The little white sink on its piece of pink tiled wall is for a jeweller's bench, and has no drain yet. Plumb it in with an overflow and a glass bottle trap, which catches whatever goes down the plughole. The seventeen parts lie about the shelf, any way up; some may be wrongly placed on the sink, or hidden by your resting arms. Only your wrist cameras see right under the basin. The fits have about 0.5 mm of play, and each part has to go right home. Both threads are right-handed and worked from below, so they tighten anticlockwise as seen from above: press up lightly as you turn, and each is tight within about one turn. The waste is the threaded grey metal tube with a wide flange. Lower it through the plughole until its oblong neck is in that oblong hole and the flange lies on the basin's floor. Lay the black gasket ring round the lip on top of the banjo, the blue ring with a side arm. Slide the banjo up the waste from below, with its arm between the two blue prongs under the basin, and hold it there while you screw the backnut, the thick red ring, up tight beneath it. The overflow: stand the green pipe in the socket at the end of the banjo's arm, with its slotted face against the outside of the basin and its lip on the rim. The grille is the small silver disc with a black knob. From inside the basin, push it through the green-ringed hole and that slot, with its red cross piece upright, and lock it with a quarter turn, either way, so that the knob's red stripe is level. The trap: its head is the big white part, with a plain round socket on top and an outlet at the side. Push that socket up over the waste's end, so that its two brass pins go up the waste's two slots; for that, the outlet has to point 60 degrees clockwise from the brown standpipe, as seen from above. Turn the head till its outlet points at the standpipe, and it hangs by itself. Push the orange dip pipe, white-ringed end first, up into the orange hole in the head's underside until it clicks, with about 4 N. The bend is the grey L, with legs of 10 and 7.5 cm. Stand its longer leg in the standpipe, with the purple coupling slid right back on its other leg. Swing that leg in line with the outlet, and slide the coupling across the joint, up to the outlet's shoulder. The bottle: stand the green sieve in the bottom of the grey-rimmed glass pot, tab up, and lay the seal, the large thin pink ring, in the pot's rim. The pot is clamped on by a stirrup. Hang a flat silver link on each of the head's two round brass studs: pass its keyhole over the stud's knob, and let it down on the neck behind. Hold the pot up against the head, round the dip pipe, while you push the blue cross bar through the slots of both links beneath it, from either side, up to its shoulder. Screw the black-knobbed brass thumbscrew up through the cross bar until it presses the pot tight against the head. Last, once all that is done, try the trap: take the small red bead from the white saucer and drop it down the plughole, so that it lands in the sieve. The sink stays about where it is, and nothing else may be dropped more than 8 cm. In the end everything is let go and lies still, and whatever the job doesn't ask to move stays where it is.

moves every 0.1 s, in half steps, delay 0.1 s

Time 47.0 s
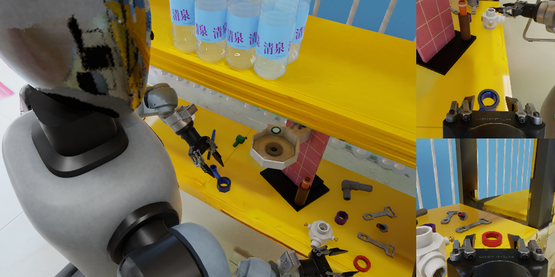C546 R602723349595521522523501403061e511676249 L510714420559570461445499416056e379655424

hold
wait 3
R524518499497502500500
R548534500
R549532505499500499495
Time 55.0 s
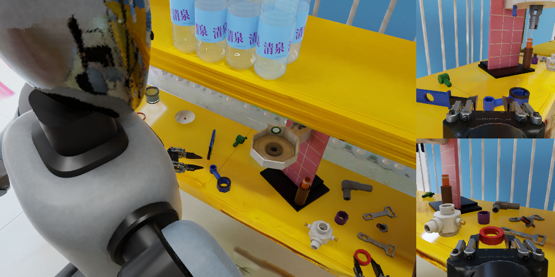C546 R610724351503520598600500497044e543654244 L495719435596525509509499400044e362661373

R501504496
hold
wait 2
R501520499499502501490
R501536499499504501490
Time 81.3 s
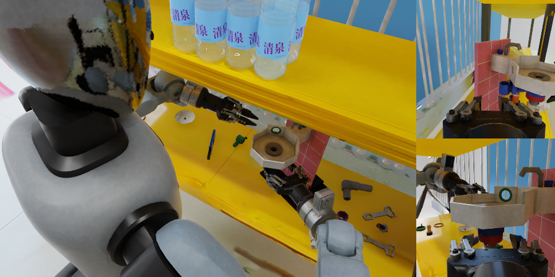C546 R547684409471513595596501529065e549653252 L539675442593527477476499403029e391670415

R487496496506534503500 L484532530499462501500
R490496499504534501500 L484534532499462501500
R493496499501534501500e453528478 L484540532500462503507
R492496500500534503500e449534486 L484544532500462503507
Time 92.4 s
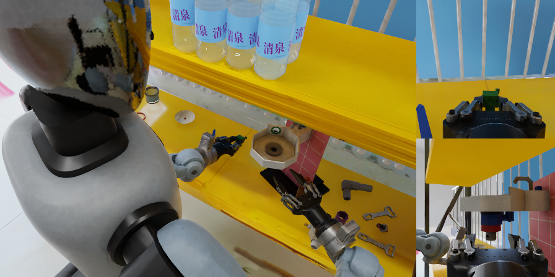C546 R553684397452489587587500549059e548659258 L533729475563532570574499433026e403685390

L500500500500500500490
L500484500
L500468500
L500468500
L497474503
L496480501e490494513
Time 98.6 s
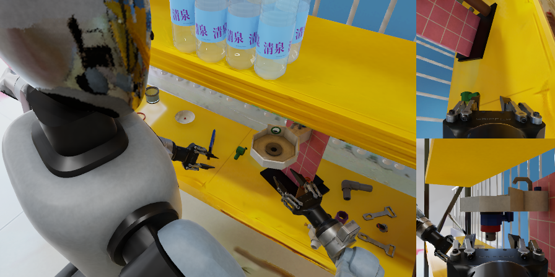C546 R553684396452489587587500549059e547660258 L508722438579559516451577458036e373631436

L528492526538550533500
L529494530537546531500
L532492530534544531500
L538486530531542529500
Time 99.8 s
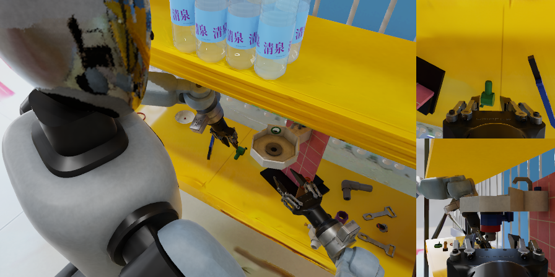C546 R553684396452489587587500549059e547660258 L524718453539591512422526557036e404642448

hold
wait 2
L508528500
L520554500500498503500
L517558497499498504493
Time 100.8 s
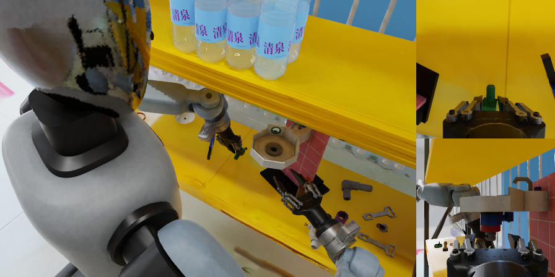C546 R553684396452489587587500549059e547660258 L528730453537592513421524556024e411647446

L501504499500500500484
L500502497500500500490
L500500497499500499493
L500500497499500499493
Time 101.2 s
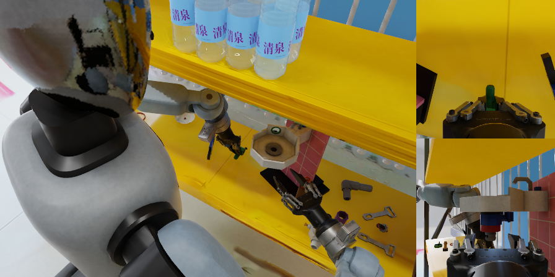C546 R553684396452489587587500549059e547660258 L529730453537592513421524556015e411648446

L499502499500500500493
L500484497
L501466499
L504442501
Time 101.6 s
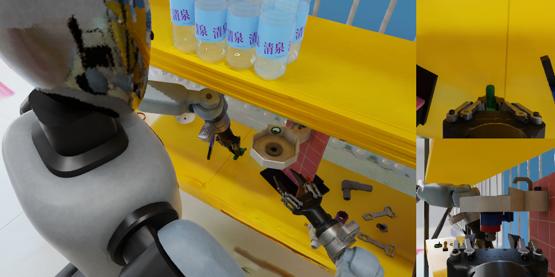C546 R553684396452489587587500549059e547660258 L528728452536592512421524556015e411647447

L506428506
L507452504
L508478503
L501496501
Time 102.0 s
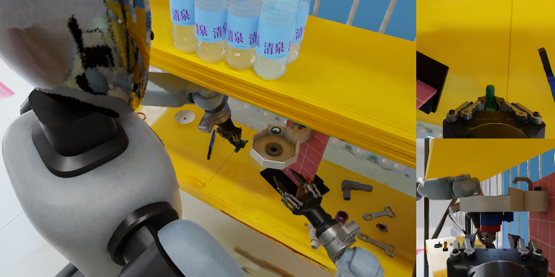C546 R553684396452489587587500549059e546660257 L528719453537592513421524556015e410644448

hold
L501496501
L501496501
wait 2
R492508497501508490500 L511474497501498490490
R484516493502516479500 L521452496503496483490
R489530469502526467490 L534426497507494470490
R502538453500534460490 L542408497510494462490
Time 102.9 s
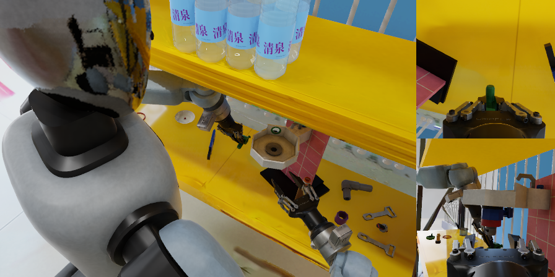C546 R552688395462495592592486537057e543658250 L533710453548586517423533554015e406643448

R523550427496538462486e443474405 L547394499514498458490
R540552413493538462491e436474409 L554386503516502453490
R563554404489538466489 L552384505519506453490
R570552406486536472493 L551384506523510452490
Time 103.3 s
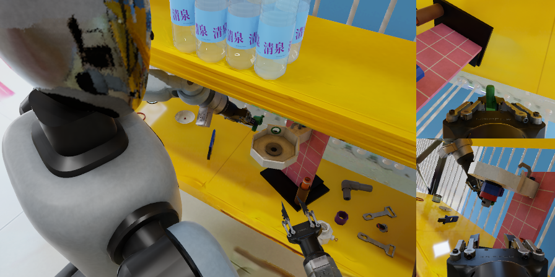C546 R562700378490508599591460513041e533652233 L544686455574562526437550560015e399639447

R581550411483534474491 L547388496526516452490
R583552416480534477494e466476460 L541396493527520454490
R592546426479532479500e469484471 L535412482530526456490
R592542434478532480500 L528426478531528458490
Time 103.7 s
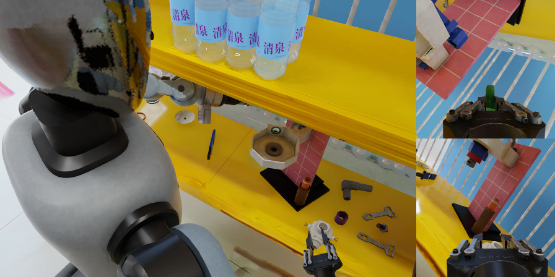C546 R580711361517521596584445498033e528645224 L555661452594526521468552579015e394637446

R605536450472532477500 L519452468531532463490
R608536464466532477500 L512472458533534468490
R609524494462532476500 L503498455533534471490
R609514519461532474500e507554544 L499516450531536475490
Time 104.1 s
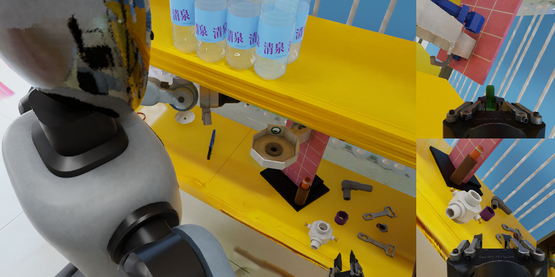C546 R603721352545540580572430495033e528647226 L558651442600496497504534594015e393639445

R589500553463526477500e516572568 L490540453530534482490
R579498568463522480500 L488548456528534483490
R562488580466516483500 L483558460524532487490
R550486582469514486500 L483562469523528489490
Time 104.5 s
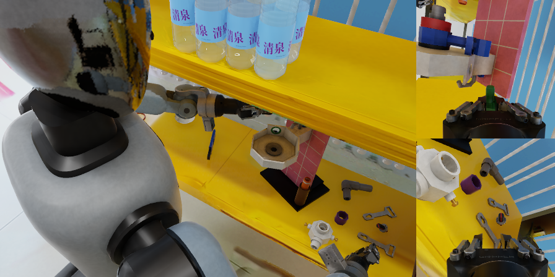C546 R620722363564552557560420506033e533659240 L554658430594486469533511594015e397644444

R535488567477510489500 L486552477518520493490
R524490550484506493500e518530569 L489542483513514496490
R514500520490502496500e501520535 L493522490506508497490
R506498509 L500512500e503514492
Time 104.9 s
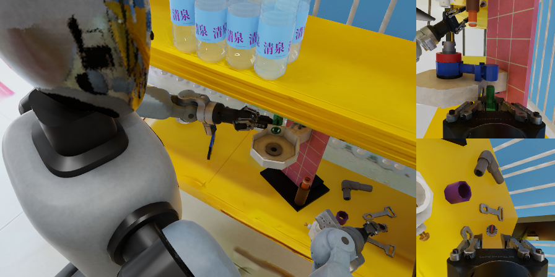C546 R624721373569555547556418513033e538665253 L552666426589486456544501590015e401647444

R506500497 Le499510493
hold
hold
hold
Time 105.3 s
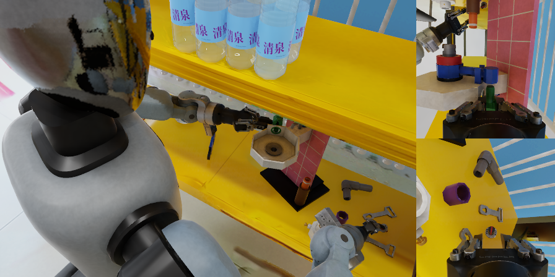C546 R625721373570555546556418514033e538665255 L552667426589486456544501590015e401648443

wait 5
L500504500
L499510501
L499512501
L499512501499498501490
L500512500
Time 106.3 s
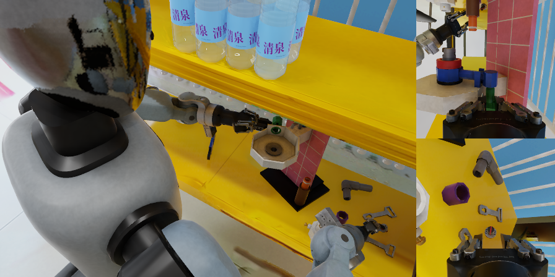C546 R625721373570555546555418514033e538665255 L552669426589486457544501590015e401650442

L500512497e499518487
L501512499e500522486
L500510503
L500514500
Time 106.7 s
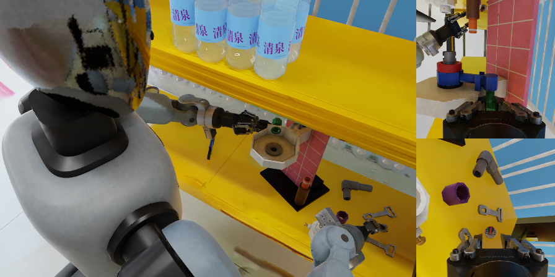C546 R625721373570555546555418514033e538665255 L552670426589485457544501590015e401652441

L500516500
L500516500
L500514500e500510492
L500506500e499508493
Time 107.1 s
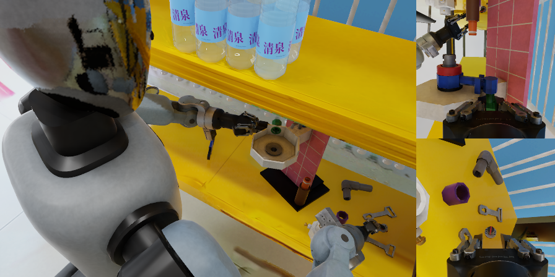C546 R625721373570555546555418514033e538665255 L552672426589486457544501590015e401653440

hold
hold
hold
R520516511497500500500
R542534523493498499500
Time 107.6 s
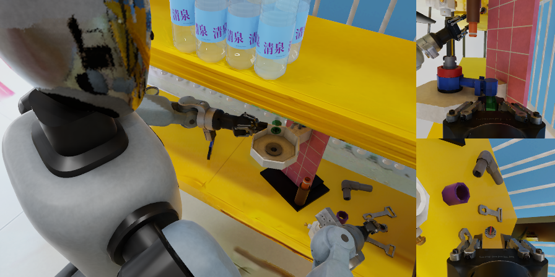C546 R627722373570555546555418514033e539666257 L552672426589486457544501590015e401653439

R542534523496498499495
R534530514496500499495e495520538
R520520509497500500490e487522530
R508514509500500503492
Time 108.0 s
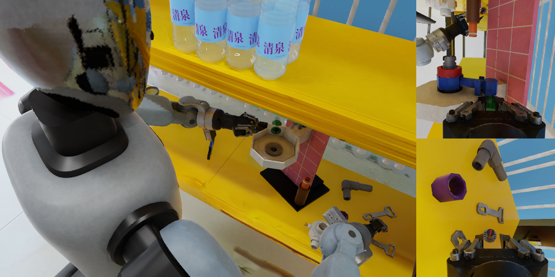C546 R634727378570555546554418518026e540668263 L552672426589486457543501590015e401653439

R506508500500500500481
R500504503500500500485
R499502504500500500491
R497500503500500500494
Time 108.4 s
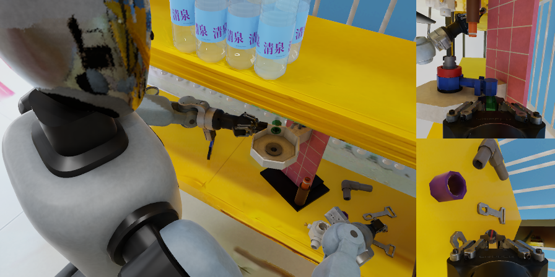C546 R635728378570556545554418518014e539669264 L552672426589486457543501590015e401653439

R497500503500500500494
R497502503501500501494
R499484501
R499464501
R503442500e499498493
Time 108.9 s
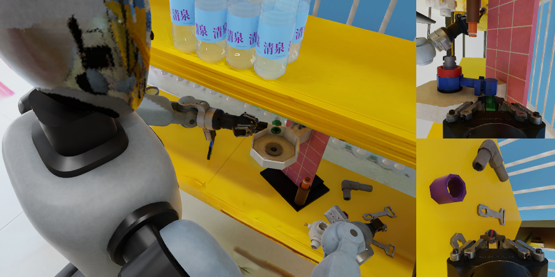C546 R634725378569556545555418518014e539669264 L552672426589486457543501590015e401653439

R503430503e497500494
R500456503
R499484501
hold
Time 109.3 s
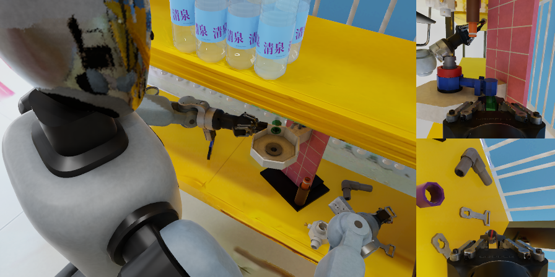C546 R634716378569556546554418517014e540668263 L552672426589486457543501590015e401653439

hold
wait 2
R489480497497496494490
R476458496494492491490
R458432497492486486490
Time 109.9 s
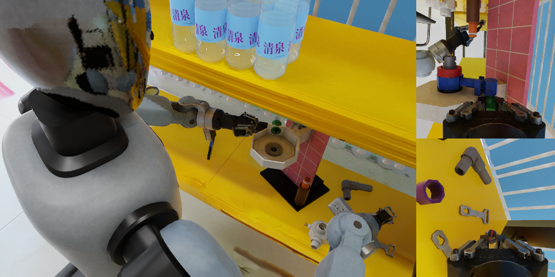C546 R633713377570555546552417521014e540667260 L552672426589486457543501590015e401653439

R445414498489482483490e492486458
R432400500486476480490e489484455
R428390501486474477490
R428386498485474473490
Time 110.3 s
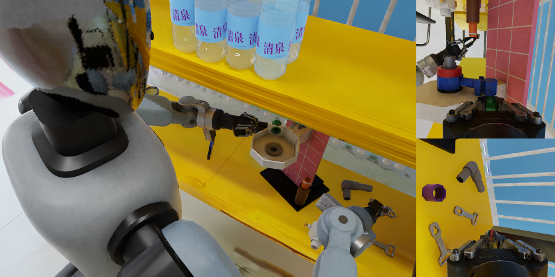C546 R621694375571550550535414536014e540662251 L552672426589486457543501590015e401653439

R421390502483472474490e505464456
R417392506482470473490e500470463
R415392508482468470490
R412396511478466469490
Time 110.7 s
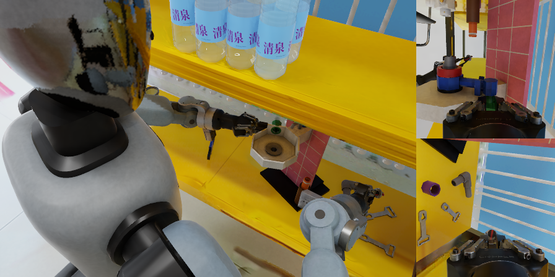C546 R606673374569544558508416553014e542653242 L552672426589486457543501590015e401653439

R411398515476464467490e520454478
R405404523475458463490e518460485
R402410526473456459490
R399426537469454455490
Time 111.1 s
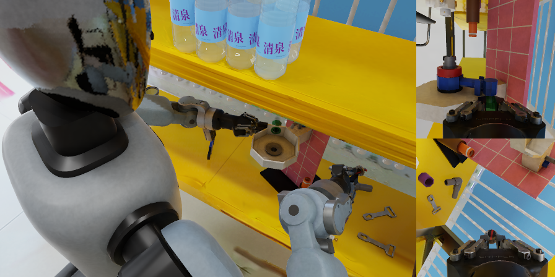C546 R588654378562539568470431566014e547644239 L552672426589486457543501590015e401653439

R396440546466450452490
R399468557466448452490
R406488564465448450490
R412520576465450453490
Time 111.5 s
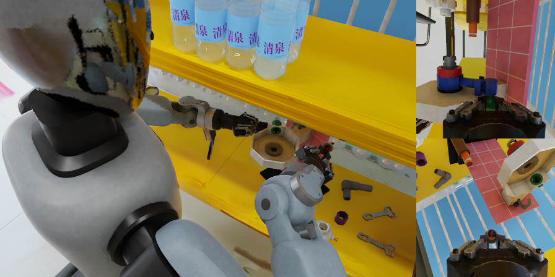C546 R568647389548539579427468561014e554641245 L552672426589486457543501590015e401653439

R422534580466450455490e532528581
R434556576468456459490
R450562572472464463490
R460564562478470472490
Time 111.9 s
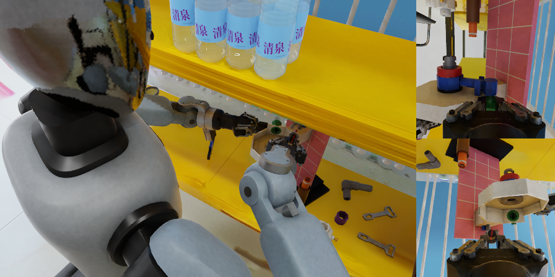C546 R554656404535544583407507536014e560644260 L552672426589486457543501590015e401653439

R471558554482474476490e538470555
R483550539485482482490e539458546
R488536531489486486490
R493518518494492494490
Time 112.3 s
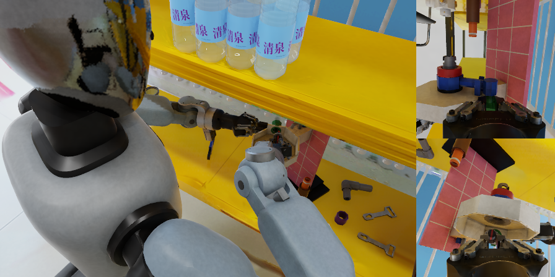C546 R549666413530548583405523521014e565641269 L552672426589486457543501590015e401653439

R497508506e508490509
Re507490504
hold
hold
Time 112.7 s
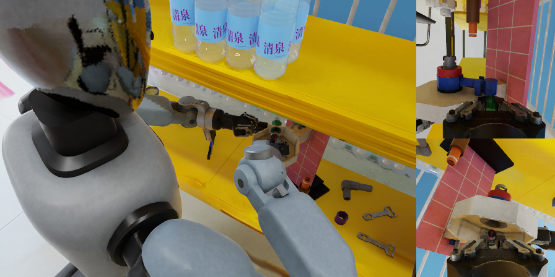C546 R548666414529549583405523520014e566639271 L552672426589486457543501590015e401653439

hold
R503502506
R506500511499500499490
R503500511e517472520
R500500508e521462519
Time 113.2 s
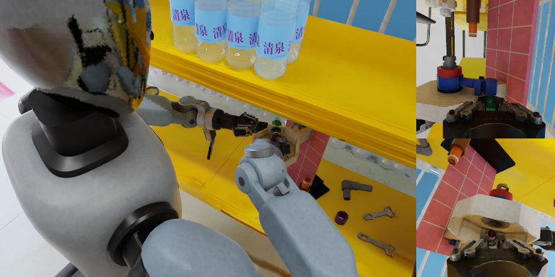C546 R549667415529549582405523520014e567638272 L552672426589486457543501590015e401653439

R504498507
R503500506
R501500507
R500500508e515468516
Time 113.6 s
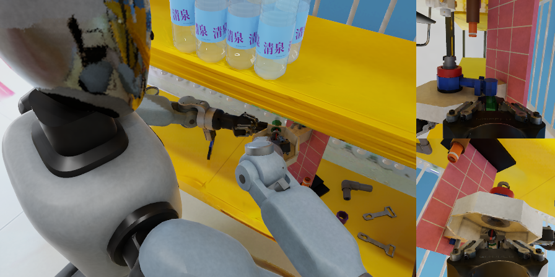C546 R550667416529549582405524520014e570634275 L552672426589486457543501590015e401653439

R500500508e518462519
R503498509
R500500508
R500500508
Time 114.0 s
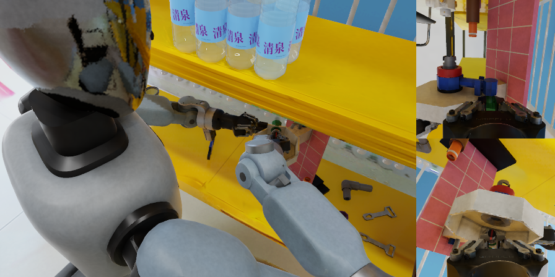C546 R550667418529549582405524520014e572629277 L552672426589486457543501590015e401653439

R501500507e510476513
R501500507e511470514
R501498507
R501500507
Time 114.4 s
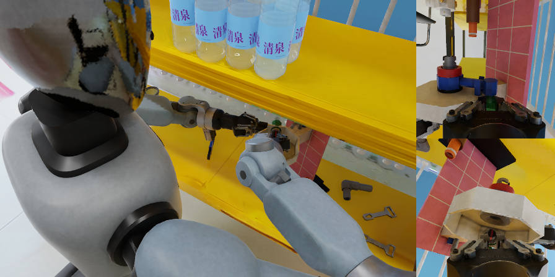C546 R550667419529549582405524519014e573626278 L552672426589486457543501590015e401653439

R501500504
Re506482509
Re506482509
hold
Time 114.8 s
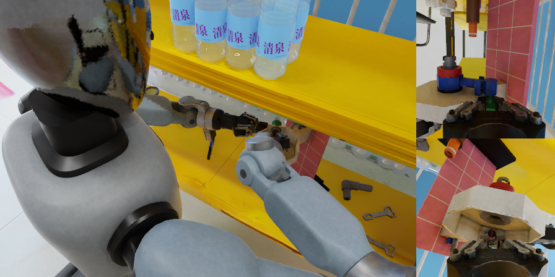C546 R550667419529549582405524519014e573625279 L552672426589486457543501590015e401653439

hold
hold
hold
hold
hold
